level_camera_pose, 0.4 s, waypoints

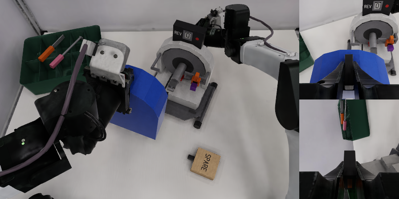R 59 545 530, -87 26 42, 23 97 -11, 16. L -69 389 285, 35 16 92, 93 7 -37, 12. Camera 703, -5 86 50, 100 5 0
R515636382413526542523597489016 L483597321535516592593507463012

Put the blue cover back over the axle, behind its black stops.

R515636382413526542523597489003 L493594315542510590591500458000
